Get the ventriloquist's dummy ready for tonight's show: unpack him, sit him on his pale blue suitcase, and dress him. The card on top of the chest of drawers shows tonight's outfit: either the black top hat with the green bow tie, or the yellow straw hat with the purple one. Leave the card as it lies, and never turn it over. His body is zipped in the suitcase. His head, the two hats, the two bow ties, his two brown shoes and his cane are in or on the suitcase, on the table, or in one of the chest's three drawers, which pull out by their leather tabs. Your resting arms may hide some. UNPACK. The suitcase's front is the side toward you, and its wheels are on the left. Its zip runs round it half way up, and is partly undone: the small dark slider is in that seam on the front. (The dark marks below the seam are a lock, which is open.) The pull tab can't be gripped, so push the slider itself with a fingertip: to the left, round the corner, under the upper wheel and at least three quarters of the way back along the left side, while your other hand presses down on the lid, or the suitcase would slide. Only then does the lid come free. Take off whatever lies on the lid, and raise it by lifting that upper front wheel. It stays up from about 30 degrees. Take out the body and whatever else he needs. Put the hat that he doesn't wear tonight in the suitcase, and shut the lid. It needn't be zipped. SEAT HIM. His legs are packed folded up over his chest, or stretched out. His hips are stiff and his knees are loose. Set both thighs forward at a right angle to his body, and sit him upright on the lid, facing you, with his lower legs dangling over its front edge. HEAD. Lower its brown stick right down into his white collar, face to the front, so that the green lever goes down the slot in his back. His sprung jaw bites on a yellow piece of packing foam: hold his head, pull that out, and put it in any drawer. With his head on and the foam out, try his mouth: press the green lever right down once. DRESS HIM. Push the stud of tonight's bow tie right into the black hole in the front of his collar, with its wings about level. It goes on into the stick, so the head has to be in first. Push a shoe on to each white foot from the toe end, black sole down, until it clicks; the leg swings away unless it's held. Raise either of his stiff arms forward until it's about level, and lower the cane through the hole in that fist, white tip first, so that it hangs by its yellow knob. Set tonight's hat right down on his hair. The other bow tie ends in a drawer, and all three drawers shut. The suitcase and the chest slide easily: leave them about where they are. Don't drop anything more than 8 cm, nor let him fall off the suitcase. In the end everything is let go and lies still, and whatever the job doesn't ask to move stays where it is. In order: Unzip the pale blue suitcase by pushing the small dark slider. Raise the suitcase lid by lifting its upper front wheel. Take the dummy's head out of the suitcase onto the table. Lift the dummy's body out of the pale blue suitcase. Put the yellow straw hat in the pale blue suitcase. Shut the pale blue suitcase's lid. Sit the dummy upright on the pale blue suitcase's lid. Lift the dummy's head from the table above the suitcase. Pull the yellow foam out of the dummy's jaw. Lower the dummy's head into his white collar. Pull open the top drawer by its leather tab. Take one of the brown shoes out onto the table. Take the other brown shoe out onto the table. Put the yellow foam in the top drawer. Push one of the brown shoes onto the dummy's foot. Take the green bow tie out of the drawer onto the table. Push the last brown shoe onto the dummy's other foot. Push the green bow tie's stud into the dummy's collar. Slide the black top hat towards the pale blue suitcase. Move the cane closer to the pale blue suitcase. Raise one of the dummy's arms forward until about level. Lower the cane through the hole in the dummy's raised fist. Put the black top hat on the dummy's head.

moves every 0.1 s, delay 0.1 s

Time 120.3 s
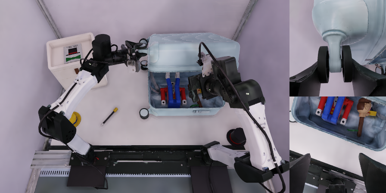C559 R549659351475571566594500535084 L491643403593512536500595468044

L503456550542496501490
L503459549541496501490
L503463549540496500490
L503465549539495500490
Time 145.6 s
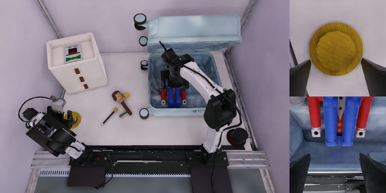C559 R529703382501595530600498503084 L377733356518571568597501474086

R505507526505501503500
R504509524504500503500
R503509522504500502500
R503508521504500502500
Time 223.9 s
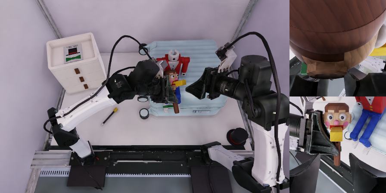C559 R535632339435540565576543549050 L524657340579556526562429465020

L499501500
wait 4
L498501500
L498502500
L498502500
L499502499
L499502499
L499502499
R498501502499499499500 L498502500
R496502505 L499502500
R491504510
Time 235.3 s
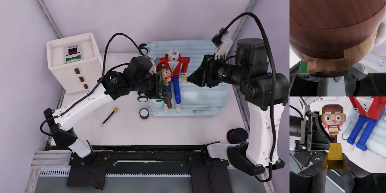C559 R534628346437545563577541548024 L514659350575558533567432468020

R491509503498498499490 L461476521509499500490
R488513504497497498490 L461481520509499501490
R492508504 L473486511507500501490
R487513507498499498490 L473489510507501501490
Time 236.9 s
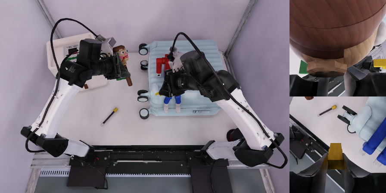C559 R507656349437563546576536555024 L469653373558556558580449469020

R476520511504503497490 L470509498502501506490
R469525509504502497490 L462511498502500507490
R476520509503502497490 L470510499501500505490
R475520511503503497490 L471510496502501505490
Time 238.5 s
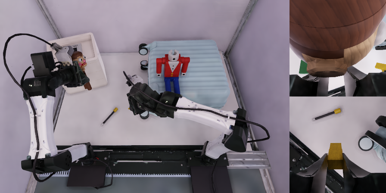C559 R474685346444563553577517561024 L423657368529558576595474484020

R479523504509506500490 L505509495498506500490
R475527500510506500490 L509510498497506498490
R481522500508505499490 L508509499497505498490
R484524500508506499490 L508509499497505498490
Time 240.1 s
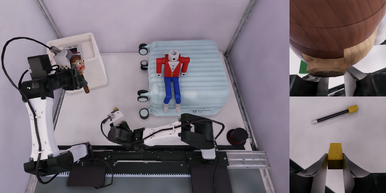C559 R452724336450546574583500556024 L424659367534560573594473479020

R499513509505507503490
R500510509504506503490
R503515507503505501490
R505517506503504500490
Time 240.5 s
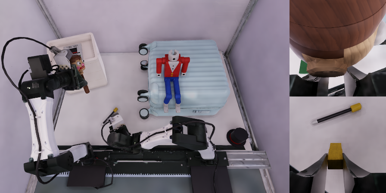C559 R451727337451543576584502554024 L424659367534560573594473479020

R505515506503504499490
R504513505503504499490
R504512505502503499490
R504512504502503499490
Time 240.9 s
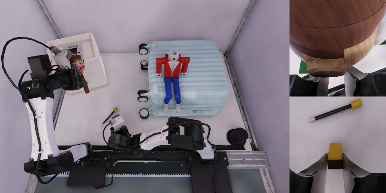C559 R451730337451542576585502553024 L424659367534560573594473479020

R505513504502503498490
R505513505502503498490
R506510504502503497490
R506507504502503498490
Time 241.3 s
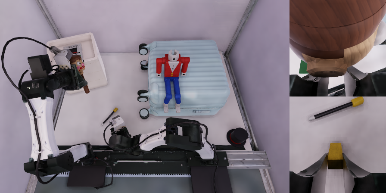C559 R451733337451542576585503553024 L424659367534560573594473479020

R506505504502503498527
R506505504502503498527
R506505504502503497525
R505505504502503497500
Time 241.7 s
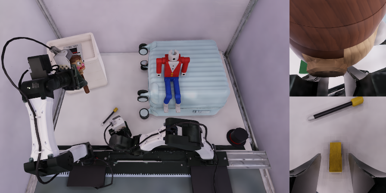C559 R451733338451541577585502552049 L424659367534560573594473479020

R504504503501502498500
R503502502
hold
hold
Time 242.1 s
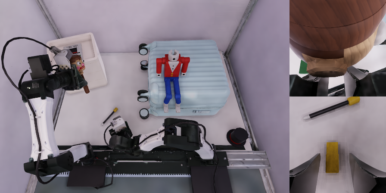C559 R452734338453541578586501551049 L424659367534560573594473479020

hold
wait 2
R502492498 L508497500501504500490
R503484496 L517495499501509500490
R513470495499501500535 L536489496503519499490
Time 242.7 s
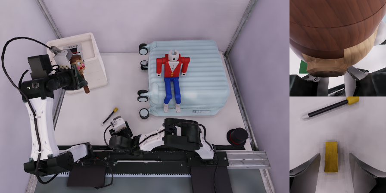C559 R453735338454542578586499551049 L426659367535560572593473476020

R522456494497503503535 L551484493504528498490
R537441497495504507525 L561478487506534497490
R548438501492504510500 L565472482508537497490
R551437504491501512500 L563471473508538496490
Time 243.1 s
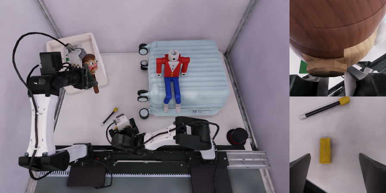C559 R459725337455543578587502549084 L439658366552558563585473455020

R546438504489497514500 L562471468508538495490
R536435504489492516500 L559474462506538495490
R528433500490488518500 L557475458506538494490
R521432497492484518500 L539480467504528495490
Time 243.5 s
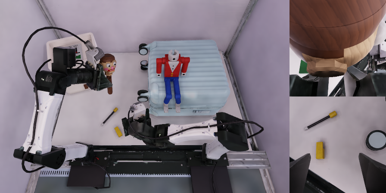C559 R474702339448541575586520548084 L458651358573552543562475426020

R517433495495482518500 L520485478502517496490
R513434494499480517500 L505489488501508498490
R510431494502479517500 L501491491501505498490
R506424496506479517500 L500491492500504498490
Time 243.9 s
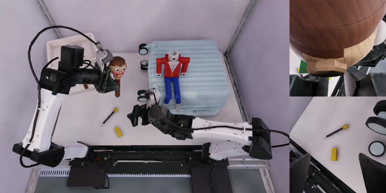C559 R482680341432530567573541556084 L466649353581550532548475416020

R503415497510480518500 L500492492500504498490
R499408500514480519500 L501492493500503499490
R498407502516481519500 L500496495
R493408507519481519500 L499499498
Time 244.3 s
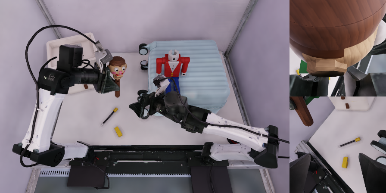C559 R484659345421515560559547566084 L466647351583548529545475414020

R488405510521481519500
R479407515524480518500
R473412519526479517500
R479434509522483513500
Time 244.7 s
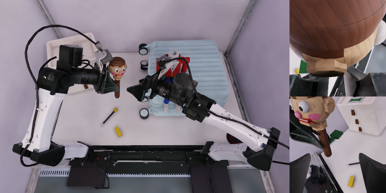C559 R480638354415495552544545578084 L466647351582549528545474414020

R488453497517486509500
R497467486513490506500
R501468486511492506500
R502470490510494506500
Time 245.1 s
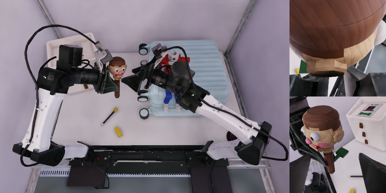C559 R477633356411490545537541583084 L466647351582549528545474414020

R502471491510495506500
R502474492509496506500
R502483495506498504500
R502492498503499502500
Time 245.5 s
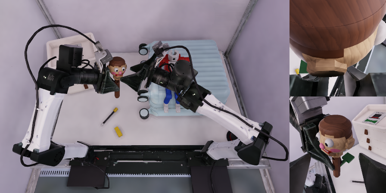C559 R477628354410483540531537587084 L466647351582549528545474414020

R502497500
R503499501
R502500501
R502501501
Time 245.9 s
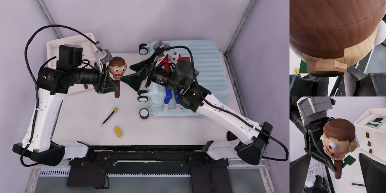C559 R477626353410481538530535589084 L466647351582549528545474414020

hold
hold
hold
R500503500
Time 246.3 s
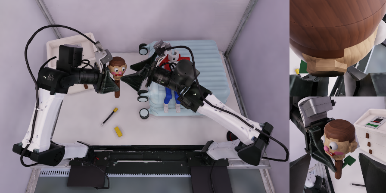C559 R477625353410481538530535589084 L466647351582549528545474414020

R499503501
R499503501
R499503501
R499503501
R499503501
R500503501
R500503501
R499503501
R496502503
R493501504
R486500509499501499500
R479498513
R481501513
R481503512498501498500
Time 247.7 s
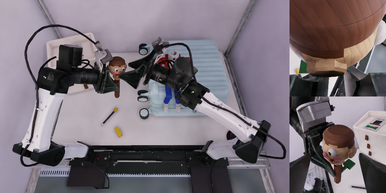C559 R475624356410480539531535588084 L466647351582549529545475414020

R482502508
R482497507
R485499504
R486502504
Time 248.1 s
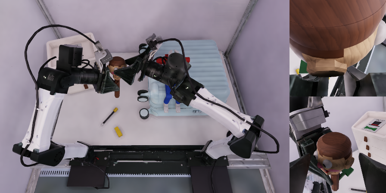C559 R471623359410481540532536588084 L466647351582549529545475414020

R487503504
R486501504499500499500
R485502504
R485502504
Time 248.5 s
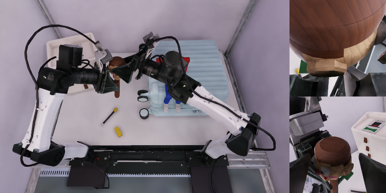C559 R469623360410482541532536587084 L466647351582549529545475414020

R486503503
R489503502
R491503500
R493503499
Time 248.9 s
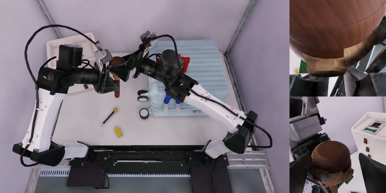C559 R467623362410482541533536587084 L466647351582549529545475414020

R493502499
R493503499
R494503500
R496503500
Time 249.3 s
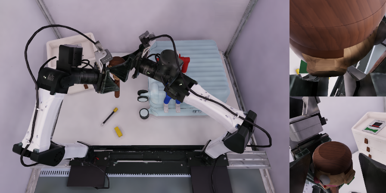C559 R466623361410483541532537587084 L466647351582549529545475414020

R498501500
R499499498
R499499498
R499499498
R499499498
R499499498
R499499499
R499499499
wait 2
R499499499500499501460
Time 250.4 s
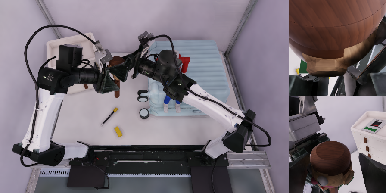C559 R466624362410483541533537587084 L466647351582549529545475414020

R500499499500499501460
R501500501499500500460
R503502505499501500460
R502501504498501500460
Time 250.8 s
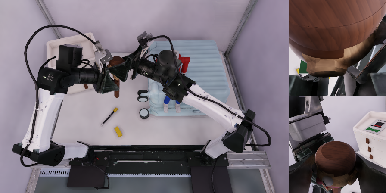C559 R465623360410483539531536588068 L466647351582549529545475414020

R502501504499501500460
R501502503
R501502502
R501501502
R501502502
R501501502
R501501502
R501501502
R501501501
hold
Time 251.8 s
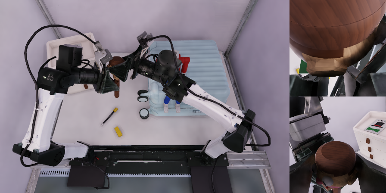C559 R465623360410483539531536588068 L466647351582549529546475415020

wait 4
L501500500500501499527
L501500500500501499527
L501500499500501499525
R499496498 L499504499
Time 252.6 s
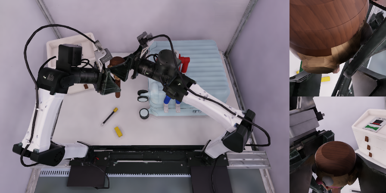C559 R465626362410486540533537587068 L467646351584547529543475413046

R499493496502500503490 L497505499498499502500
R499493496502500503490 L497506499498498502500
R500493498502500503490 L497505499498498502500
R500493498502500502490 L497505499498499502500
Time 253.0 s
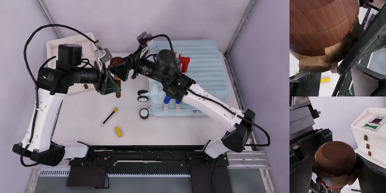C559 R465625362410485541533537587068 L467645351584546529543476413046

R500494497 L497506499498499502500
R500495497 L498506500498499502500
R500496497 L498506500498499502500
R500497497 L498505501
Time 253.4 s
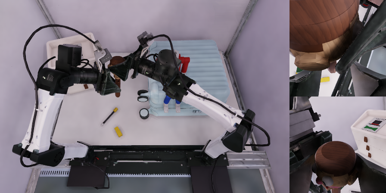C559 R465625362410484541533537587068 L467646351584547528543475413046

R501498498 L499505501
L499504501
L500503501
L500502501
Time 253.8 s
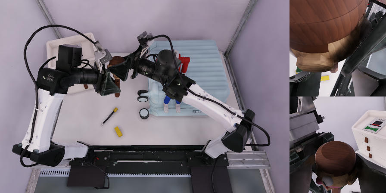C559 R465624362410483540532537587068 L466647351583548529544475414046

hold
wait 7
L495496499
L489493497
R504494503501501501490 L478486493
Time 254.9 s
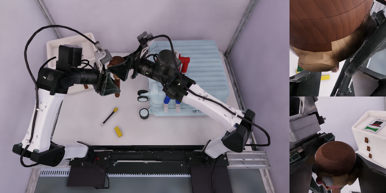C559 R465624362410483540532537587068 L465647351582549529545475414046

R508488506 L472477486
R521474517504504501490 L485473498504505495540
R533461525507507501490 L501476509506508493540
R546452533510510501490 L524483528508512490528
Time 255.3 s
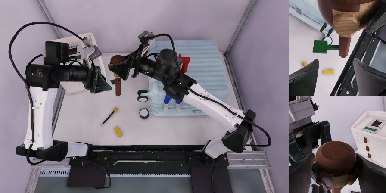C559 R469621365411483543535536586068 L457643354581549533549477416084

R552453534512511499490 L536484545511512487500
R554465531512510496490 L546480554516513484500
R555472529511510493490 L553478556518514482500
R557477525510510492490 L559480554518515481500
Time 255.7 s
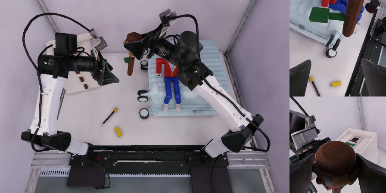C559 R487607377419476553547526584068 L466643369588539529538480410085

R558477522510511491490 L563481552518515480500
R560480518511511490490 L567484544518517479500
R561481517511512489490 L570483538519519478500
R560489521510513487490 L573486527519521477500
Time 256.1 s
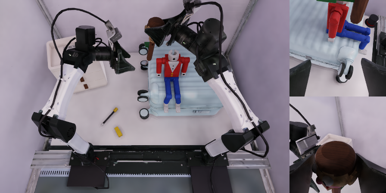C559 R507599385426475562561514578068 L485645385595522520523486404085

R559496526509514485490 L576489519520523477500
R537503519506509488490 L554488507516518482500
R517507512502503491490 L532482499512512487500
R500509506500499494490 L511476494509506491500
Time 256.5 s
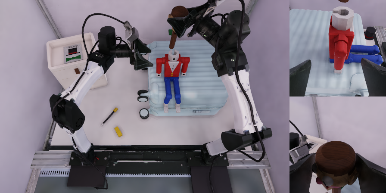C559 R523596391433475570572501569068 L503649391600506505506495400085

R496507504499498496490 L504475491507504493500
R498506505499499497490 L502482492504503496500
R498505505499499497490 L501486492502503497500
R498505506 L501489493
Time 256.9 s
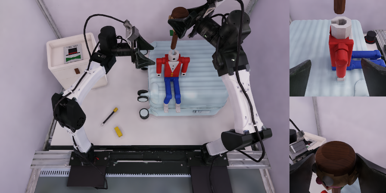C559 R523597390431476569571500571068 L504645391600501504504500400085

R499504506 L501491494
R499505507 L500492495
R500505506 L500494496
R500502503 L500494497
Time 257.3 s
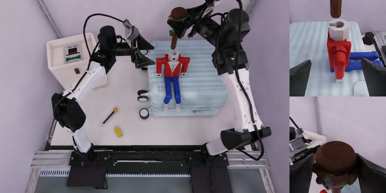C559 R522598392430479568570499571068 L504644390600500502502500400085

L500495497
R501496498 L501497498
R501496498
R501497498
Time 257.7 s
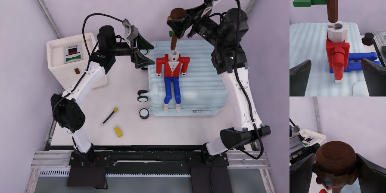C559 R522598392430479568570499572068 L504642389600499502502500400085

R500498498
R501498499
R501498499
R501498499
R500498498
R500498499
R500498499
R500498499
R500498499
hold
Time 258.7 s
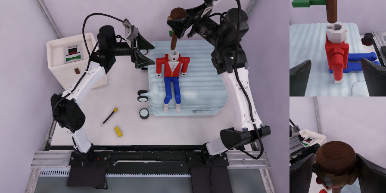C559 R522598392430479568570499572068 L504642389600499501501500400085

hold
R502501498
R503504496500501500490
R503505496
R503508495
R504510496499502500490
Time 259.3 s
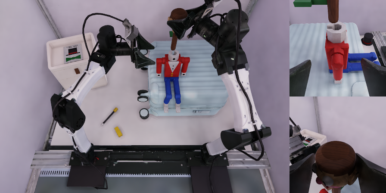C559 R522598390430478568570499571068 L504642389600499501501500400085

R503511498
R503509500
R502506502
R502505503
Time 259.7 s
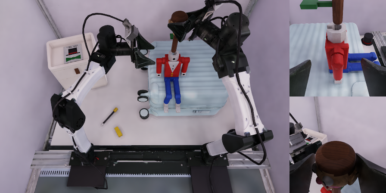C559 R522599389430479568570499571068 L504642389600499501501500400085

R502506503
R502506503
R502506503
R501503502
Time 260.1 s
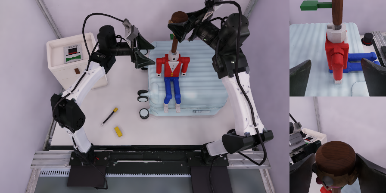C559 R523601390431479569571500571068 L504642389600499501501500400085

hold
hold
hold
hold
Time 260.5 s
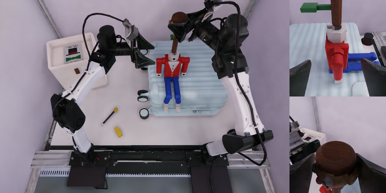C559 R523601390431479570571499570068 L504642389600499501501500400085

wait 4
R500501500
R500502500
R500505500
R499506500
R499507501499500499490
R499506501
R500507501
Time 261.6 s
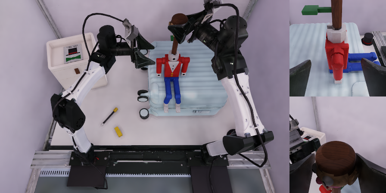C559 R523603390431480570571500570068 L504642389600499501501500400085

R500509502
R500509501
R499508501
R500507500
